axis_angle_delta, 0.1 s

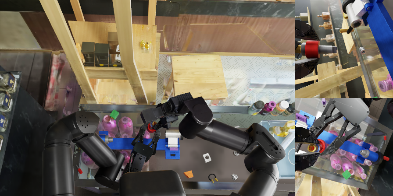R 398 -32 230, -2 32 -95, 92 37 11, 19. L 394 -24 185, 89 -31 -33, 38 91 16, 43. Camera 52 12 1342, 39 -1 -92, 2 -100 2

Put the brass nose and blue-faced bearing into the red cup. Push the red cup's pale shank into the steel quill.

right position: -0.5 -0.1 1.0; rotation: 0.19 0.92 0.34 1.7; gripper: 0.0
left position: 0.0 -0.4 0.2; rotation: -0.72 0.09 -0.69 0.4; gripper: 0.0
